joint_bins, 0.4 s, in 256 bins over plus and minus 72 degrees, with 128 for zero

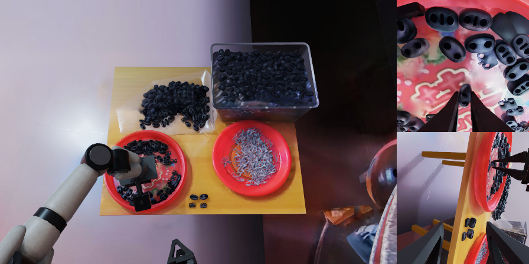R joints -17 49 -90 -124 -55 58 3, 305 -15 56, 78 33 -53, 49 20 85, 45. L joints -45 15 -48 -54 -63 -49 -61, 501 100 21, 0 0 -100, -24 97 0, 12. Camera 282 -76 980, 36 1 -93, 2 -100 -1

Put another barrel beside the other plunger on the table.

128 128 128 128 128 128 128 127 126 131 126 123 134 130 125 21
